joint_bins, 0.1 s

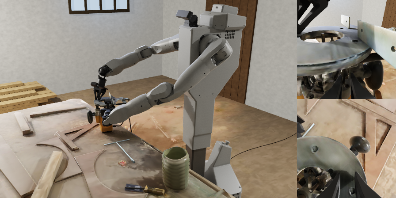R joints -55 -57 69 84 -47 -43 29, 681 -304 266, 36 36 -86, 71 -70 0, 21. L joints 50 -3 -62 -21 46 -27 82, 615 -212 207, -31 -95 -3, -95 31 1, 12. Camera 1022 1690 990, -33 -88 -34, -94 35 0

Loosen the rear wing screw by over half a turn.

128 128 128 128 128 128 128 58 128 128 128 129 127 128 128 105
